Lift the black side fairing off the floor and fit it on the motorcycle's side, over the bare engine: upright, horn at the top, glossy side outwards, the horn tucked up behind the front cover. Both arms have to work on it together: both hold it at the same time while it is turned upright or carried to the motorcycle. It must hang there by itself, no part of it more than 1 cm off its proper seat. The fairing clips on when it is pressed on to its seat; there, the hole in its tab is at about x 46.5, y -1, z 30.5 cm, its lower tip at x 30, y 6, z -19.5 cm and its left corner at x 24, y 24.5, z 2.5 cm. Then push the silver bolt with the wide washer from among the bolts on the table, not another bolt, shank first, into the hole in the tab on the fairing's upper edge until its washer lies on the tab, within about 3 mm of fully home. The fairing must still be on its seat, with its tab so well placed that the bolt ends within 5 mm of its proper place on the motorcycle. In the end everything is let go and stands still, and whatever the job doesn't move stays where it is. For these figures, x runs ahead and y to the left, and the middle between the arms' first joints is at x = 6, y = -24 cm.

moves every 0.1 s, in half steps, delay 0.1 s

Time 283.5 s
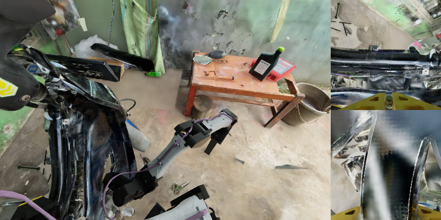C555 R433686288414541529461409514034 L430591256429545554503426567005

R495464496492500506490
R496466495495500506490
R498472497
R499486498
R500492500
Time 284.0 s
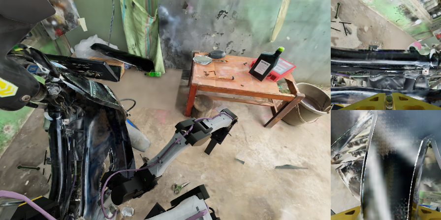C555 R432683287413541527463409519034 L430591256429545554503426567005

R500494500
R500494503
R502498506
R504502509506502505490
R506504511506502505490
R507508512506504505490
R504502512505504504490
R503498510504506505490
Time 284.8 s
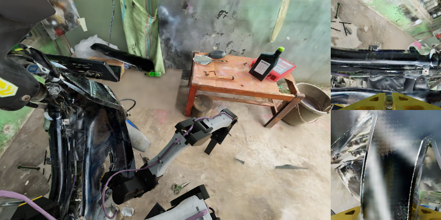C555 R432683288412540526464409517034 L430591256429545554503426567005

R501494512502506503490
R500490510502506503490
R500486510502506503490
R500484510502506503490
R500484510502506503490
R500484510502506503490
R500484507502506503490
R500484507502506503490
